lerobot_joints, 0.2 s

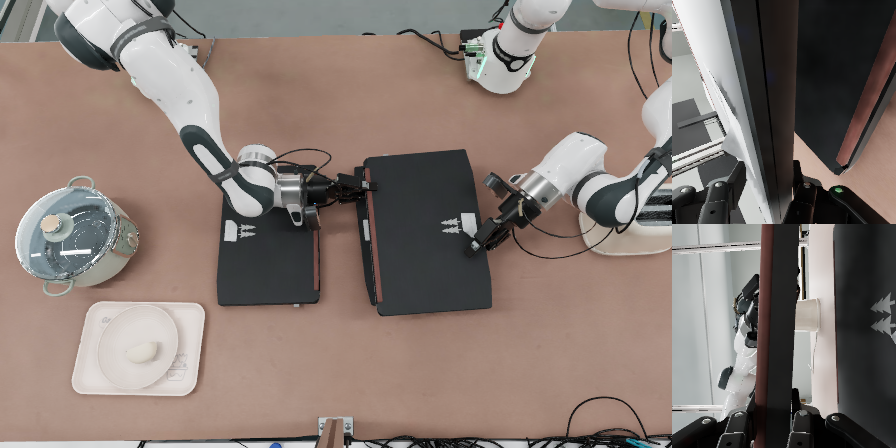R joints 26 50 17 -104 123 113 -74, 431 108 131, 2 100 2, -1 3 -100, 29. L joints 67 79 -64 -119 143 178 56, 600 340 126, 58 -66 -48, -8 54 -84, 44. Camera 854 30 1052, -34 -1 -94, 1 100 -2
{"right_j1.pos": 26.5, "right_j2.pos": 50.5, "right_j3.pos": 16.7, "right_j4.pos": -104.4, "right_j5.pos": 122.8, "right_j6.pos": 113.4, "right_j7.pos": -74.4, "right_grip.pos": 32, "left_j1.pos": 66.7, "left_j2.pos": 78.6, "left_j3.pos": -64.3, "left_j4.pos": -119.5, "left_j5.pos": 143.1, "left_j6.pos": 178.0, "left_j7.pos": 56.1, "left_grip.pos": 50}

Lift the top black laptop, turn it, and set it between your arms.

{"right_j1.pos": 26.7, "right_j2.pos": 49.3, "right_j3.pos": 16.2, "right_j4.pos": -105.5, "right_j5.pos": 124.0, "right_j6.pos": 113.6, "right_j7.pos": -77.4, "right_grip.pos": 0, "left_j1.pos": 66.7, "left_j2.pos": 77.9, "left_j3.pos": -64.4, "left_j4.pos": -120.2, "left_j5.pos": 142.3, "left_j6.pos": 178.7, "left_j7.pos": 56.4, "left_grip.pos": 4}
